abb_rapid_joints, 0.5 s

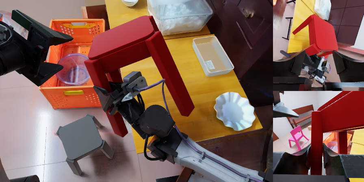R joints 46 62 43 31 10 9, 291 34 350, 80 57 20, 60 -78 -19, 29. L joints 1 93 136 -78 32 -56, 329 118 466, 70 -52 -50, 25 -48 84, 87. Camera -6 3 854, 46 -12 -88, -16 -99 5
T_ROB_R: MoveAbsJ [46.1,62.2,42.7,31.2,10.4,8.8], vmax, fine, tool0;
T_ROB_R: g_MoveTo 29.0;
T_ROB_L: MoveAbsJ [0.8,93.1,135.8,-78.2,31.8,-55.9], vmax, fine, tool0;
T_ROB_L: g_MoveTo 87.0;

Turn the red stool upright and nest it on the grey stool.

T_ROB_R: MoveAbsJ [49.2,71.7,42.0,66.2,15.3,18.2], vmax, fine, tool0;
T_ROB_R: g_MoveTo 0.0;
T_ROB_L: MoveAbsJ [-1.7,94.4,140.5,-73.0,34.4,-67.3], vmax, fine, tool0;
